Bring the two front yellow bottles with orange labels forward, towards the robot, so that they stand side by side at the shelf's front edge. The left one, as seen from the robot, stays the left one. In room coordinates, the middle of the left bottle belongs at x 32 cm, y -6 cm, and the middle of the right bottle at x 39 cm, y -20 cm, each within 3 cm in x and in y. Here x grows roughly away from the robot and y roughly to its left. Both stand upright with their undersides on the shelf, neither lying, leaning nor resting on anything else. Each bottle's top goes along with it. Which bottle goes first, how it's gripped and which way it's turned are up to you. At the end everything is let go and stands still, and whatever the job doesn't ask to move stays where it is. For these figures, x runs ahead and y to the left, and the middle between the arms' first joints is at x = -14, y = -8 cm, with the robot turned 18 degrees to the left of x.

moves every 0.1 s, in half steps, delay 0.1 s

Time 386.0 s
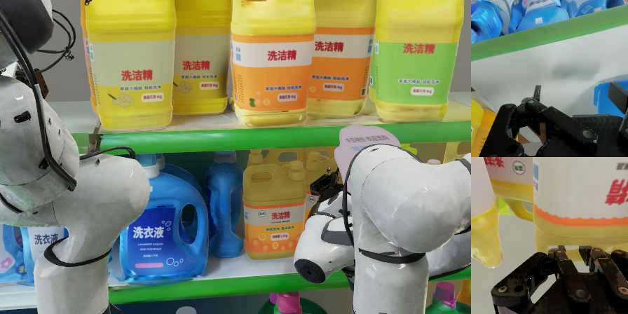C517 R570611596533467588407504536026e642587480 L389569548500589545400498505087e429515406

R498500500500500500514
R498500500500500500514
R498500500500500500514
R498500500500500500514
R498496498502500498514
R496494498504500498514
R497490496506500499514e494464532
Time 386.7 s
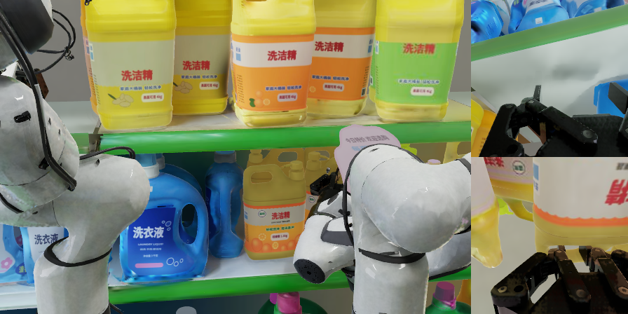C517 R569611596533466588407504537026e641586481 L389569548500589545400498505087e429515406

R497486496508500497514e492456537
R498488498506500499514
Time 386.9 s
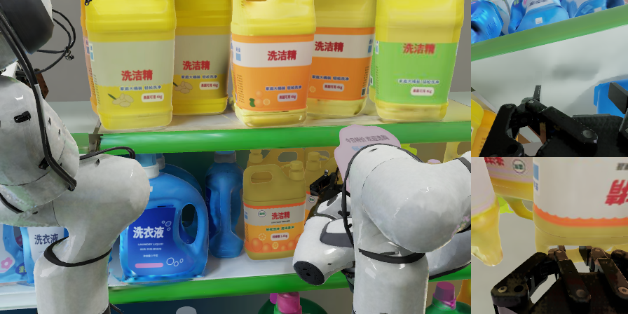C517 R569611595533465588407504537026e641583484 L389569548500589545400498505087e429515406

R500488500504500500514
R504490498502500502514
